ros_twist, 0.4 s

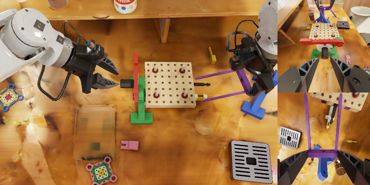R 409 -270 166, 0 -1 -100, 98 20 0, 75. L 424 95 163, -2 -66 -75, -100 3 0, 42. Camera 94 39 784, 42 -1 -91, -4 -100 0

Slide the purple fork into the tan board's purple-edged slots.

right_twist: {linear: {x: 0.004, y: -0.009, z: -0.023}, angular: {x: 0.00, y: 0.00, z: -0.17}}
right_gripper: {position: 0.035}
left_twist: {linear: {x: 0.000, y: 0.000, z: 0.000}, angular: {x: 0.00, y: 0.00, z: 0.00}}
left_gripper: {position: 0.043}
